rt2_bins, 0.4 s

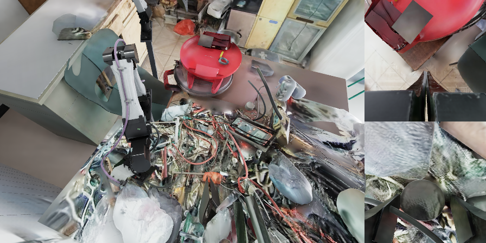R -2 -690 78, -36 -53 -77, -84 55 1, 74. L 265 141 246, 38 -71 -59, -92 -36 -16, 0. Camera 171 -829 810, 3 45 -89, 100 -7 0

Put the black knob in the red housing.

0 128 128 128 128 127 128 160 128 128 128 128 128 128 255
